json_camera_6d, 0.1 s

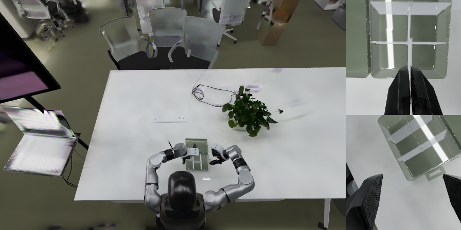R 247 278 1062, -55 45 70, 49 -51 71, 64. L 111 286 1125, 38 53 76, -5 83 -56, 1. Camera 1192, -2 -55 -83
{"right": {"position": [0.247, 0.278, 1.062], "rotation": [-0.677, -0.733, -0.064, 0.486, -0.511, 0.709], "gripper": 0.064}, "left": {"position": [0.111, 0.286, 1.125], "rotation": [0.924, -0.177, -0.340, -0.045, 0.830, -0.556], "gripper": 0.001}}

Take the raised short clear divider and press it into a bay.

{"right": {"position": [0.247, 0.278, 1.062], "rotation": [-0.677, -0.733, -0.066, 0.485, -0.512, 0.709], "gripper": 0.065}, "left": {"position": [0.113, 0.288, 1.124], "rotation": [0.894, -0.215, -0.392, -0.045, 0.828, -0.558], "gripper": 0.000}}
